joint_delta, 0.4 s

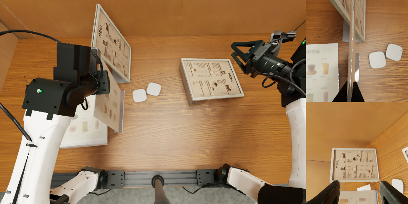R joints -17 80 76 -28 -51 45, 396 -237 346, 74 59 -32, -4 -44 -90, 44. L joints -12 78 89 -66 -4 -11, 326 200 295, 57 -4 -82, 0 -100 5, 3. Camera 67 29 793, 34 0 -94, -1 -100 0

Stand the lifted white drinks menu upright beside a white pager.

R500500498501500500501 L499499496501474507497
